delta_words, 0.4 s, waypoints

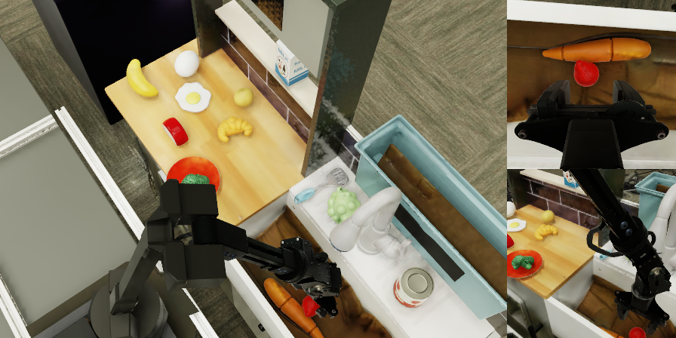R 94 877 219, 5 100 7, -64 -2 77, 46. Camera 993, 0 89 46, 100 0 0

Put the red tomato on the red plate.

R right 9 down 23 near 1 tipnear 2 cw 1 tipleft 2 open 2
